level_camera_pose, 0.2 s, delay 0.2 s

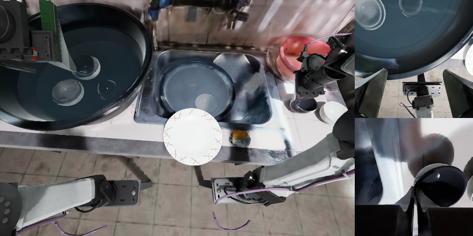R 474 484 293, 23 93 30, 97 -20 -10, 3. L -275 247 228, 0 89 46, 100 -1 2, 87. Camera 752, 1 92 39, 100 -2 0
R619621323523593530597480490003 L431562307500589546600499502087

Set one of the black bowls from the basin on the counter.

R618623324524592530597478489026
